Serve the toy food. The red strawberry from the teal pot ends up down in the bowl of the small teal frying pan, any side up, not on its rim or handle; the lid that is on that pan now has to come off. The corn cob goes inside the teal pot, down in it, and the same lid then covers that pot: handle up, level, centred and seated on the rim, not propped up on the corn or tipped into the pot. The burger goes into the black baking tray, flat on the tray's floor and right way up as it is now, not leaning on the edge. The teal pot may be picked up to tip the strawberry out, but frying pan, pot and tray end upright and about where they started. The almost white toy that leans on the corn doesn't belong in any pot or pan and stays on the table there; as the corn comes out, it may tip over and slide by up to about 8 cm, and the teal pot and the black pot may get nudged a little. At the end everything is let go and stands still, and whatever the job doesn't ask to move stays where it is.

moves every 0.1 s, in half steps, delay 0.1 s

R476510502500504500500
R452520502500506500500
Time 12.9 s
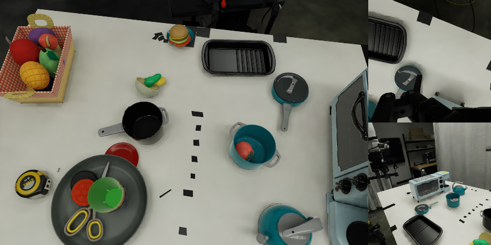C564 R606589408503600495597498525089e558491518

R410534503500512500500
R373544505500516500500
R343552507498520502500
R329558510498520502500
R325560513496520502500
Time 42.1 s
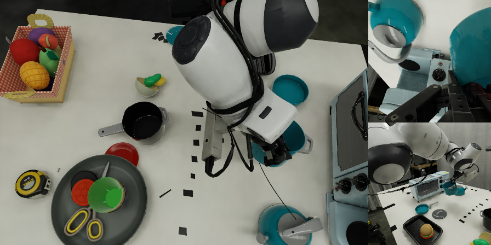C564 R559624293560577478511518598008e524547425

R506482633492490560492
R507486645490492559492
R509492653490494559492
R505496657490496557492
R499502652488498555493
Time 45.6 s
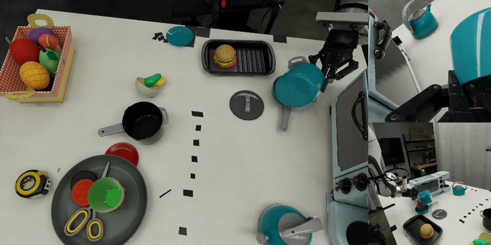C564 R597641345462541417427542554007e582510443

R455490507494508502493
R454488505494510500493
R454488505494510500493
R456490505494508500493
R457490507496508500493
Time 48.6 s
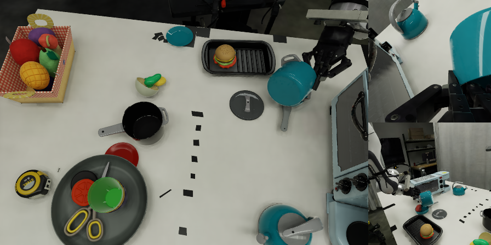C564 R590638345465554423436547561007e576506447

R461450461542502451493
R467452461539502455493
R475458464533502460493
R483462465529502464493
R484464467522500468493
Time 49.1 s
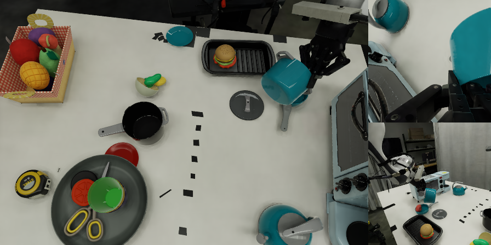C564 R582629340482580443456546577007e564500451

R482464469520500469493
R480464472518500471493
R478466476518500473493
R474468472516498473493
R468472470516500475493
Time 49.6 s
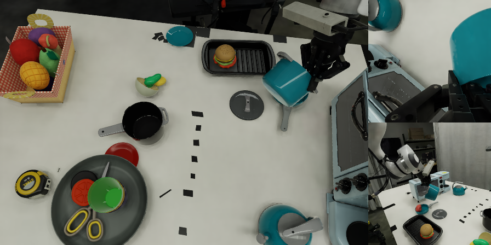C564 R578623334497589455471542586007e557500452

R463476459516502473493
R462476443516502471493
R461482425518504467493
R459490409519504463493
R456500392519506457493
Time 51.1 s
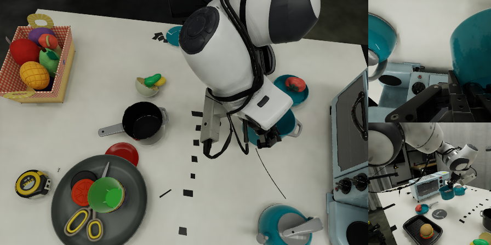C564 R556632303560579487514505599007e524542426

R455560431501514458493
R462560443498510472493
R465560453495508482493
R465558463493508489493e568644477
R462556473494510494493e555616488
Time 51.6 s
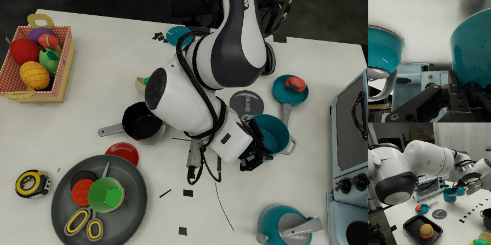C564 R555641296574566489518497598007e528569419

R457548483494508498493
R455540491494506498493
R454532495494504500493
R456530497
R458526499
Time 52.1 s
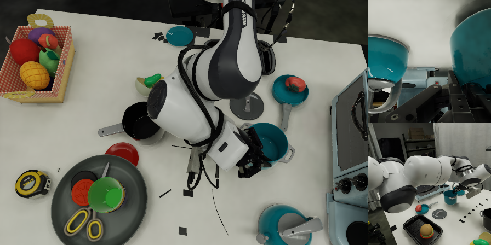C564 R555647293575565486520498598007e534580417

R458524499
R460522501498502498525
R460522501498502498525
R462518501498502498524
R470512500498502498515
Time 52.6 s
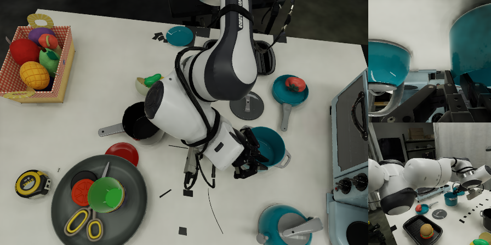C564 R553649293575565485521499598021e535582418

R478506498498500500506
R482502499
R484500499
R484502499
R486502499
R486502499
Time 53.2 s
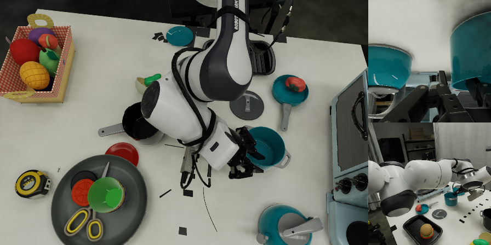C564 R551649293575565484521500598032e535583418

R488504499
R486504501
R486492501
R486476503
R484462505
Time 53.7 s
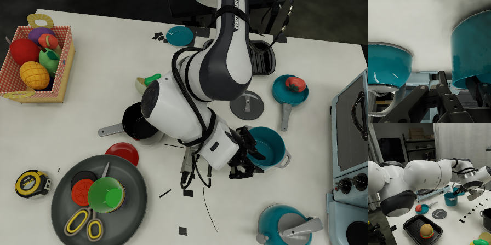C564 R552649293575564484521500598032e535583418

R483452507
R475448516502498504518
R468446528502496506518e412382526
R452458549501490512516e399368535
R441470568501484518507
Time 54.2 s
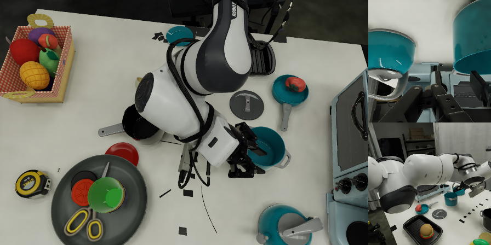C564 R549641292575564483520502598047e531577418

R430486585498480524500
R425496593498476526500
R418504606498474530500
R409506614496472534500
R394506629493468538500
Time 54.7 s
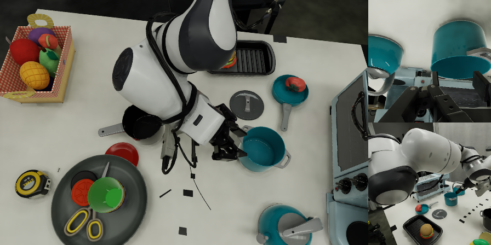C564 R537638304570571490507506600050e519561424

R381506642493464542500
R368506657493460546500
R361506666492458550500
R357504674490456551500
R355502678490456551500
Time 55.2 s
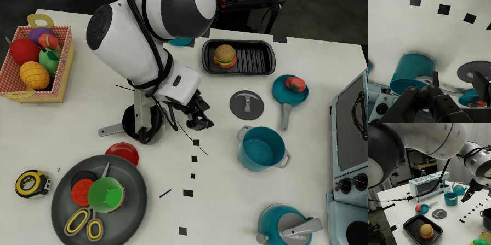C564 R515638324553585499482513598050e509544436

R356500682490456551500
R358500682490456551500
R367502677490456551500
R375504671490456549500
R412522636491458547500
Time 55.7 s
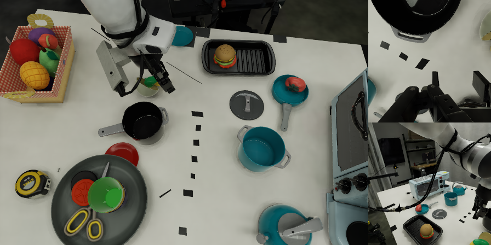C564 R487639350527596502453511587050e505526451

R444540604491460545500
R479544567493466538500
R499542544496472530500
R502522530497482520500
R498506522497490514500
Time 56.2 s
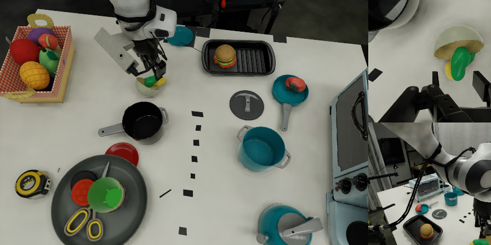C564 R477647363505600501434503575050e507518458

R495494520497496510500
R493488518497498508500
R493490518497498508500
R495492518499498508500
R497494518500498506500
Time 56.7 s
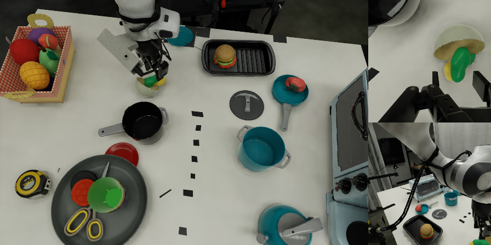C564 R478648363503600501432502574050e508517457

R497494518500498506500
R497494518500498506500
R497494518500498506500
R497494518500498506500
R497494516498498506500
R497494510
R500496506
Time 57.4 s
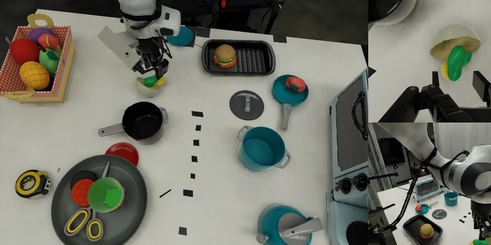C564 R477648365501600501432501573050e509516458

hold
hold
hold
hold
R496520502500504500500
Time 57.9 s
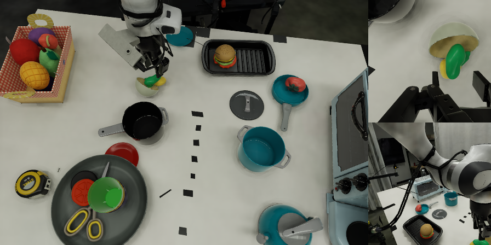C564 R477647365500600500431500573050e510515458

R494540502500508500500
R494560502500514500500
R496578496500518498500
R499574492500516498500
R501564488498512498500
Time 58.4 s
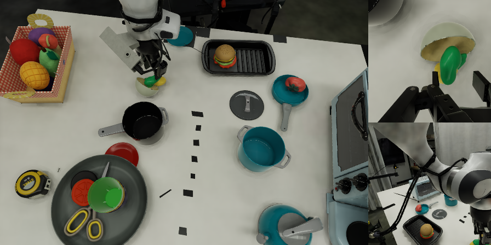C564 R476653368499600501434499576050e509517457

R499548484498510498500
R497536482498508498500
R497526480500506498460
R495518480500506500460
R495516480500506500460
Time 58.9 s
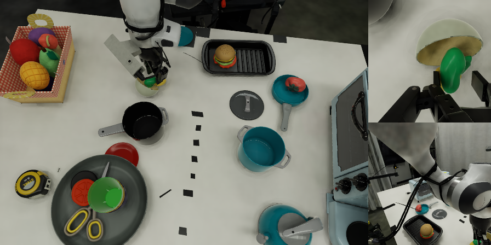C564 R476660368500600500436500577043e507520455

R497514482500506500462
R497516484500506498471
R497516486500506498474
R497516486500504498475
R497516486500504498475
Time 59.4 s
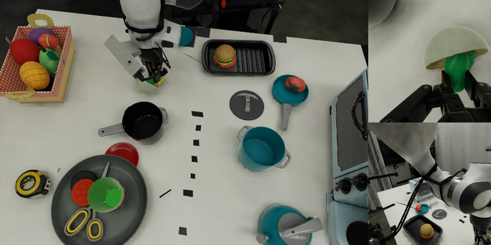C564 R476660368499600500437500577025e507520455

R497516486
R497516486
R497516486
R499516488
R506498496
R516478507
R519450511
R521420514502500498490
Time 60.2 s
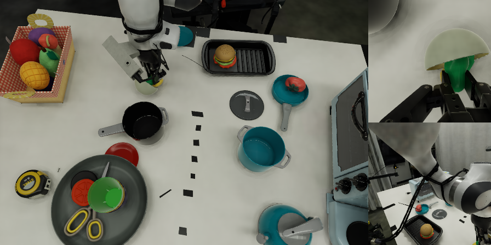C564 R475659366499600499437500578025e507520455

R521384514502496498490
R523356518502494498490
R548362504504490496490
R573378489504486496490
R601416467504484496490
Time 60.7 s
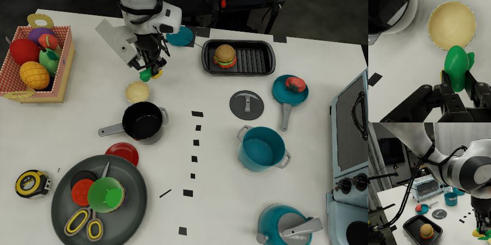C564 R477641362499600499436500577025e512514458

R618448452504482496490
R629472439504484496490
R632482427504486496490
R633486413502486496490
R633488404502486496490
